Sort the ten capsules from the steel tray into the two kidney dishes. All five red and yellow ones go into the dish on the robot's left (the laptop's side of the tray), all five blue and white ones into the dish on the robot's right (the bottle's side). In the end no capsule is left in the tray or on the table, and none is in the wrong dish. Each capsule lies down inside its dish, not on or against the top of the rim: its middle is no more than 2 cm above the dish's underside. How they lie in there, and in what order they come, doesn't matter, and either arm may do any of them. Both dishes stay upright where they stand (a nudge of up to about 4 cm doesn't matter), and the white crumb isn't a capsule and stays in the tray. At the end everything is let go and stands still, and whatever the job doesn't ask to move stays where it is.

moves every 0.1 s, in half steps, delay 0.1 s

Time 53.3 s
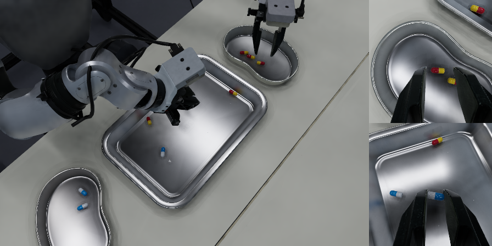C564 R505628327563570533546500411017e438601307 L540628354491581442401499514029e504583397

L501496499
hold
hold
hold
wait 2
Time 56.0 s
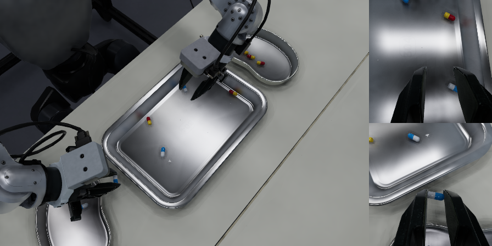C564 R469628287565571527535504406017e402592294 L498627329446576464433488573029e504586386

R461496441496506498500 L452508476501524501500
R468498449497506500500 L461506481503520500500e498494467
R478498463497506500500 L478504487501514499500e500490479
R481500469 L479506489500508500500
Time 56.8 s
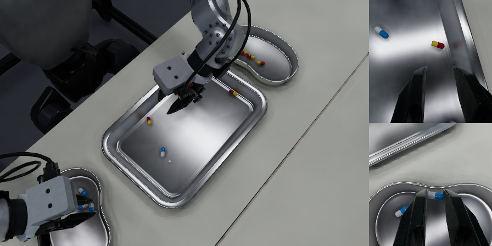C564 R461628276567570525532504405017e398590295 L488629324441577474445486582029e503587378

R482500473 L478500487
R482500473 L478500487499506501500
R483500475 L479500489499506501500
R487498479 L485498492
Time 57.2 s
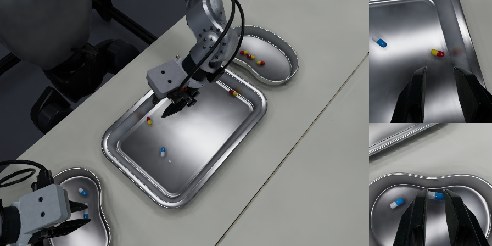C564 R459629274567570525532504405017e398590295 L485629323441576474446486583029e503587377

R491498484 L492498494
R494496487 L493498495
R494498487 L493496495
R494498487 L492496494
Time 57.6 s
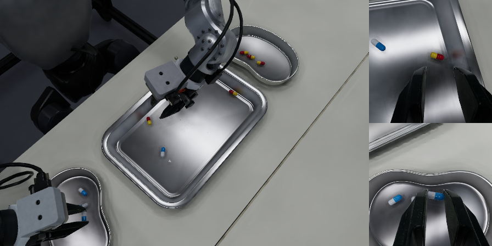C564 R459629273567570525532504405017e398590295 L485630322441576474446486583029e503588377

R494498487 L492498494
R494496487 L493498495
R495498488 L492498497
R496498490 L493498495
R496498493 L493498495
R496498493 L493498495
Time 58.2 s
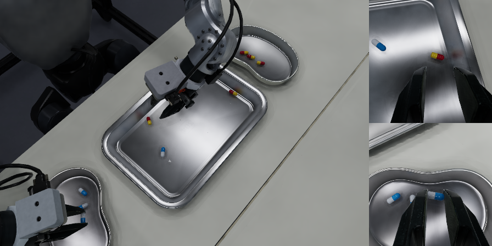C564 R458629272567570524531503405017e397590295 L485629322441576474446486583029e503588377

R496498493 L492498494
R496498493 L492498494
R498498494 L495498497
R496498493 L496498498
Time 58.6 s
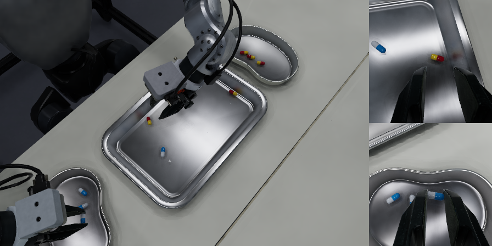C564 R458629272567570524531503405017e397590295 L484629322440576475446486583029e503588376

R496498493 L496498498
R496498493 L495498497
R496498493 L495498497
R496498493 L496498498
R498498494 L496498498
L495498497
L495498497
L496498498
R499510499 L489508494
R500520500 L479518489
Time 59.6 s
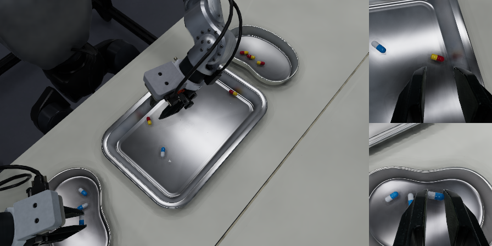C564 R458629271567571523531502405017e397590295 L484630322440576474446486583029e503588376

R500530500 L478524487
R500536503 L482530492
R499532501 L490528495
R497528503 L492524497
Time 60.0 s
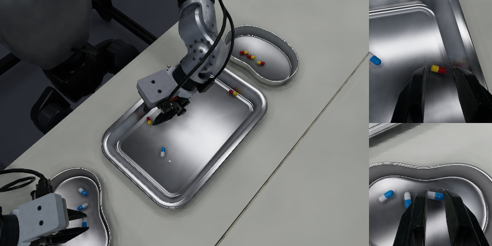C564 R458633271567570523531502405017e398591295 L481633320439575474447485583029e501590375

R497522503 L496516498
R498518504 L496512498
R498512504501500501514 L497508500500502497494
R500508506501500501514 L497506500499502499494
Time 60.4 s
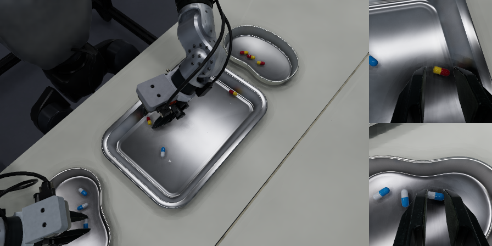C564 R458635271567570523531502405019e399593295 L480635320440575474446486583028e501591374

R500506506501500501509 L497504500499502499488
R501504504 L497502500499502499488
R501492504 L497482500500502497490
R500480506 L497464500500502497491
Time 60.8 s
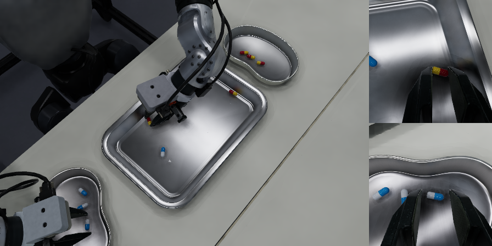C564 R458635271567571523530502405029e399592295 L480635320440576474446486583017e501591374

R501464504 L497444500499502499495
R505452506 L493434498499502501495
R504470507 L492458500500502503494
R504488507 L492486500500502503504
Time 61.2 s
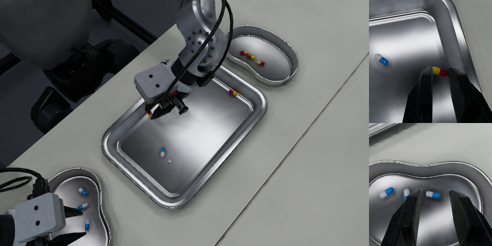C564 R457630270566572522530501405029e398590295 L481627320442577474446487583016e503587375

R504500507 L494498500
R502500506 L496498498
R502500506 L496498498
R502500506 L496498498
R502500506 L496498498
R502500506 L496498498
R502502506 L496498498
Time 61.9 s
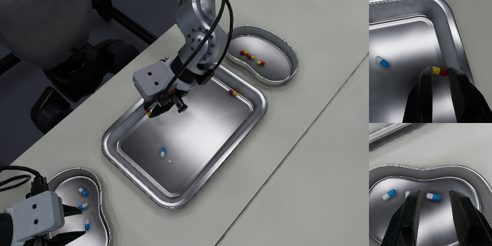C564 R458629271566571522530501405029e397589295 L481626320441577474446487583016e503586375

R501502504 L496500498
L496500498
L496500498
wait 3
R507498507 L512498505499494499500
R513496515 L530498513499486499500
R524496527500502500500 L552498523497474497500
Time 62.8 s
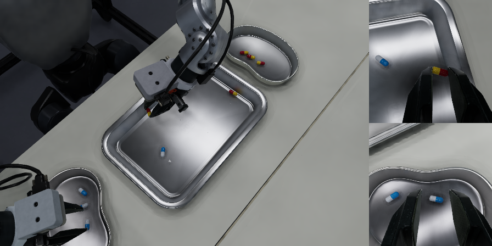C564 R458629272566571523531502405029e397589295 L482626321442577473445487582016e503586376

R529496533500504500500 L562498528497466497500
R532496536 L569496530496464496500
R532496536499504499500 L569494530496464496500
R533496535 L571492528496464496500
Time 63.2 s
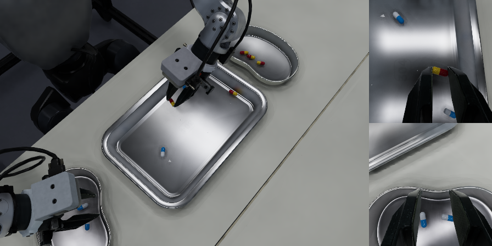C564 R463628278567571522529503404029e398591295 L494627326450578462429488569016e504585385

R535496536499504499500 L571494528496464496500
R533498535 L573494528495464497500
R533500537500504500500 L578496530496462496500
R532500536 L578494530496462496500
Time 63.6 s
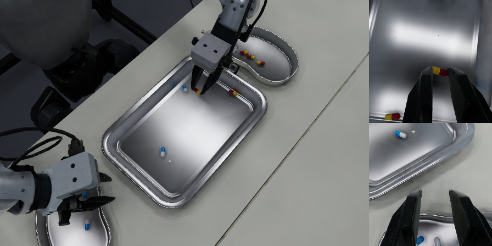C564 R469628284568570521527502404029e400593295 L506627332462578451415491552016e505584393

R532502536499504501500 L578494530496462496500
R532504536 L579496532496462496500
R532504536499504501500 L582498535498460494500
R532506536 L582498535498460494500
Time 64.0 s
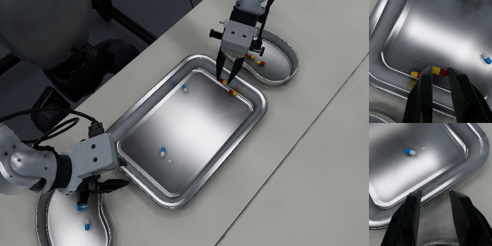C564 R475628291569570520525503403029e405596296 L519626337476578443405494531016e504583397

R531508534 L580498536498460494500
R520506522 L555498526497474497500
R517506519499502501500 L549498526499476496500
R519506521 L551500524499476496500
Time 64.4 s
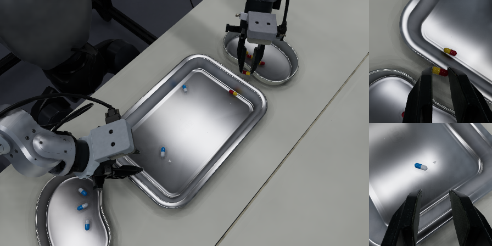C564 R480629296569570519523503403029e410599297 L530627342490578438401496512016e504583399

R521506524 L551502527499474496500
R512504513 L536500519500482497500
R512504511 L526500514499490499500
R512504511 L527502516499494499500
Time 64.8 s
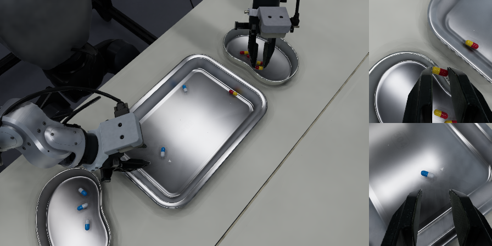C564 R482630299569570519523504403029e413601298 L537627345498578437400498501016e504583399

R513504512 L528500513500496497500
R509504508 L525500513
R511502506496500498500 L522504515
R510502505 L519506515504498499500
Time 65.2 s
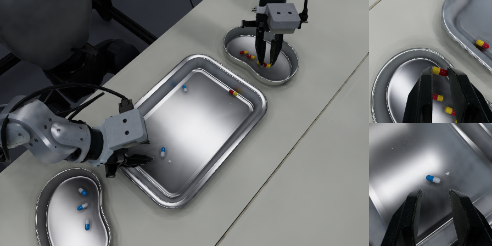C564 R484630302569570519523504403029e414602299 L541627346500576435400498498016e504583398

R510502505 L519506515
R510504505 L518506514503496497500
R508502503 L513506512
R506500500 L508502509
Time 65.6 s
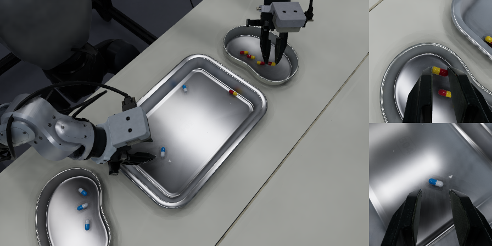C564 R485631303569570519523504403029e415603299 L543627347501576435400498496016e504583396

R504500499 L504502507
R504500499 L502502506
R504500499 L502502506
R504500499 L502502506
R504500499 L502502506
R504498499 L502502506
R504498499 L502502506
R504500499 L502502506
R504498499 L502502506
R504498499 L502502506
R504498499 L502502506
R513508499 L502512506
R523518499 L502522506
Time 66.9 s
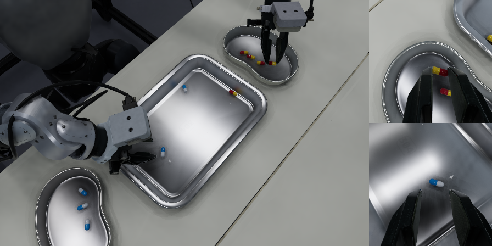C564 R485631303569570519523504403029e415603300 L544627347501576435400498496016e504584396

R526526499 L502530506
R523528499 L501534507
R514524498 L502530509
R510520499 L502528509
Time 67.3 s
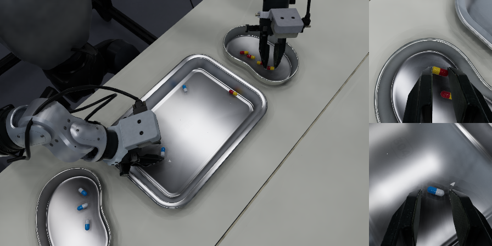C564 R488636303569570519523504403029e418604301 L544631347501576435400498496016e504586394

R506512500 L504520507
R503510500 L502516509
R500508500499500501494 L502510509504500499514
R500508500499500501494 L500506506504500499514
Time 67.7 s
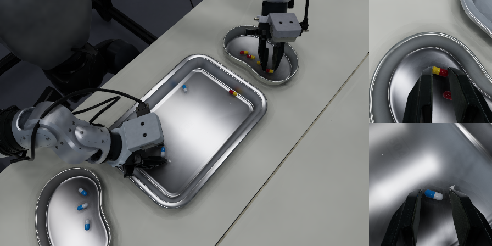C564 R490637303570569518523502403029e418605301 L544634347502576435400498496018e504587393

R499506501499500501488 L500506506504500502509
R498506504500500503488 L500504506
R498486504500500503489 L501492507
R498468504500500503490 L501478504
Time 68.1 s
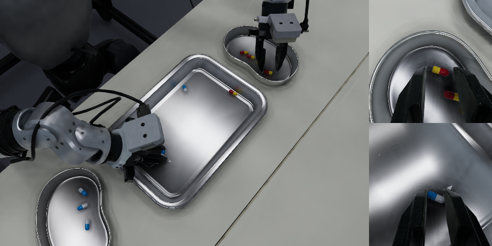C564 R490637302570569517522502402017e418605301 L544634348501576435400498495029e504587393

R498446504500498500494 L500464503
R501434504499498499494 L501456504
R500460503500498500494 L498470504
R498488504501500501504 L497488500
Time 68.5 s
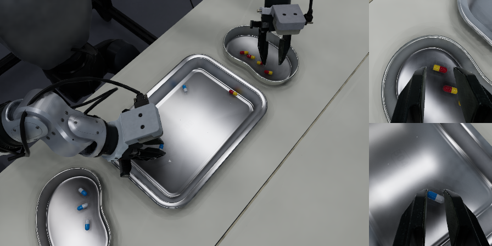C564 R490629302570570516522501402017e420602299 L544629348502578437400499496029e504584395

hold
hold
R501500504
R501500504
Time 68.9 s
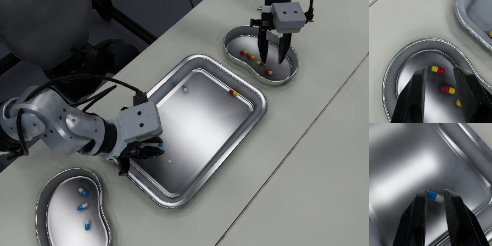C564 R489628302569570516522502402017e420602299 L544628348501578437400499496029e504584395

hold
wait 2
R486500494 L495500497504506496500
R473500484500498503500 L485498492507514493500
R453496472498498504500 L474496486513522491500
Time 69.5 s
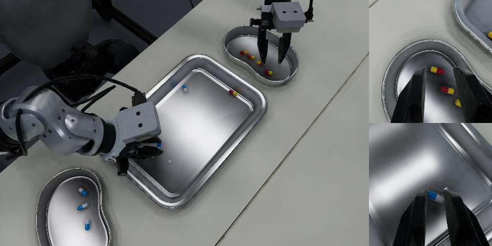C564 R488629302568571517522502402017e419602299 L543628348500578437400499498029e504583396

R444494467498498504500 L470492481516528488500
R437492465498500504500 L467490481518530487500
R440490465500500503500 L467490484518532487500
R441490464500498503500 L465492485518532487500
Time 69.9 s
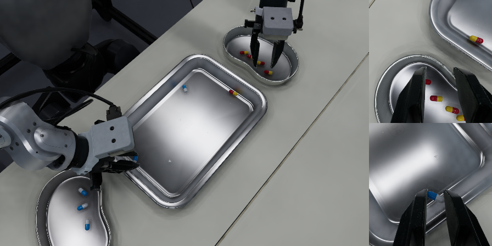C564 R477629296565574516521502402017e409598296 L538626344495582443401504514029e505581395

R441490461498498504500 L466494482519532486500
R440490460 L466500482521530487500
R440492460497500503500 L467504481521530487500
R444492461497500503500 L468512483516530488500
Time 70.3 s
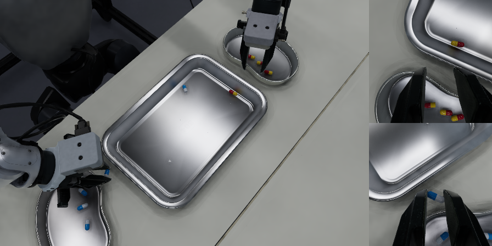C564 R465629290562577516522503403017e399593296 L532624341491588453406509533029e505579394

R453492462 L474516486515526490500
R461494465499502501500 L481514488512522489500
R477492475 L489508491507514493500
R479494476 L493508493505510493500
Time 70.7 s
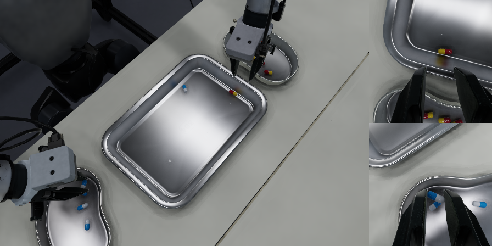C564 R457629285560578517523504403017e392589297 L527626339490592462412510547029e506579391

R477498477 L493508493503508495500
R476500476 L494508490503508495500
R482498476494502502500 L495508491502506496500
R482498476494502502500 L498508491502504496500
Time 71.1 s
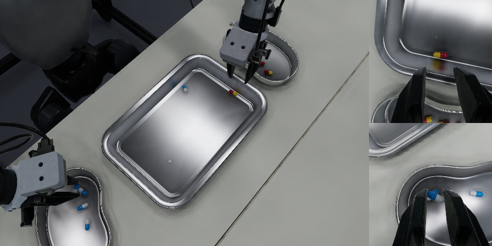C564 R454629284560578518523505403017e390588298 L525628338489593464415509551029e506580390

R480498478494502502500 L499506493502504496500
R480500478 L496508493502506496500
R481498479 L498506494502504496500
R487498482 L500504494
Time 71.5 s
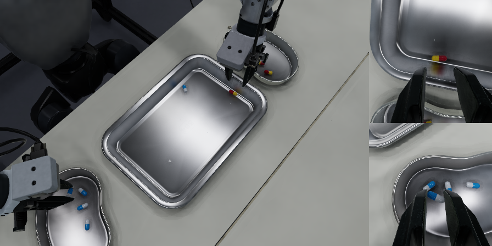C564 R451629282560578517523504403017e388587298 L525629338489593465416510553029e506580390

R491496484 L499502496
R494498487 L502502496
R494498487 L502502496
R494498487 L503500497
R494498487 L503500497
R494498487 L503500497
R494498487 L503500497
R494498487 L503500497
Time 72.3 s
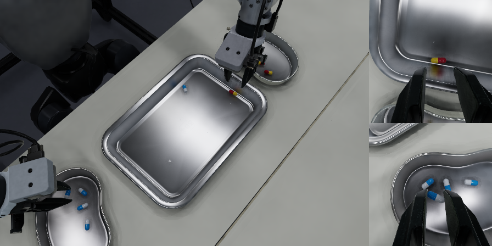C564 R450629282560578517523504403017e388587299 L524629337489593466416510553029e506580389

R494498487
R495498491
R498500494
hold
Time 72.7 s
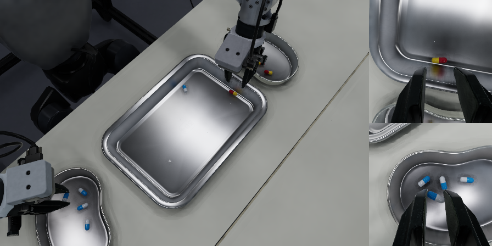C564 R450629280560579516522503402017e388587299 L524630337490593466416510554029e506580389

hold
hold
hold
R499510499 L500510497504500496500
R500520500 L500520494510500494500
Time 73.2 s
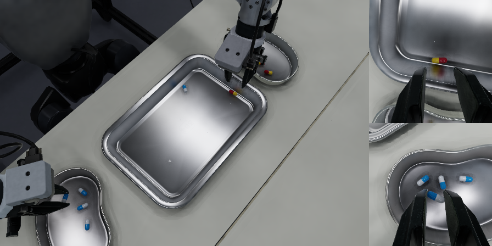C564 R450629280560579515522502402017e388587299 L524630337490594466416510554029e506581389

R500528500 L500528494513498491500
R499532501 L503530500513496494500
R500528500 L503526503509498495500
R499524501 L503522503
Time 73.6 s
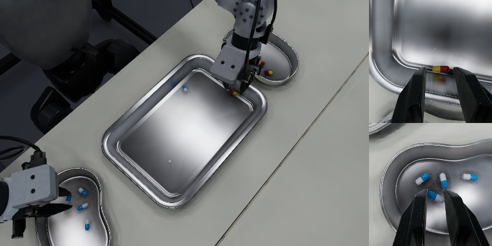C564 R450633280560579516522502403017e388589299 L524634335493596471417511555029e505582386

R499518501 L501518504
R499514501 L500516506
R500510503501500501514 L500512506501500501494
R500504503500500500514 L500508506501500501494
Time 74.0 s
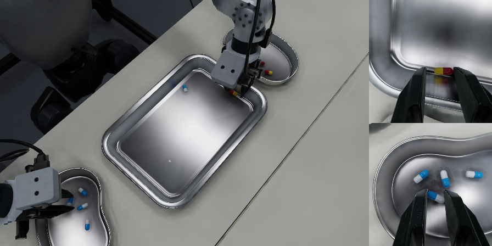C564 R450636280560579515522502403019e388590300 L524636335495596472417511554028e505583385

R501502501500500500509 L497506505501500501488
R501500501 L497504505503500500488
R501488501 L497486505503498500489
R501476501 L498466504503500500491
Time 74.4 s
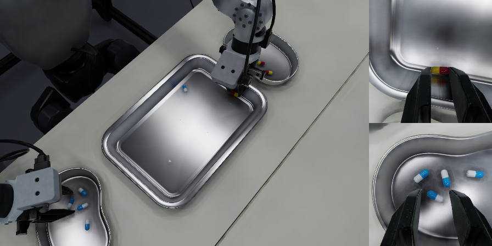C564 R449636280559579515522502403030e388590299 L525636335495596472417512554018e505582385

R501460501 L498448504501500501494
R502452506 L498440504501500501494
R504468507 L496466504500500503504
R504486507 L494492502
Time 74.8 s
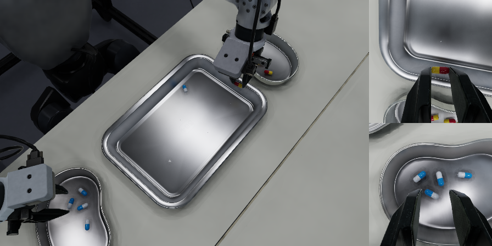C564 R449630279559580514522501402030e388587299 L525627335497596473417513554018e506579386

R502498506 L496504504
R504498504 L496504504
R504498504 L496504504
R502498506 L496504504
R502500506 L496502504
R502500506 L497502503
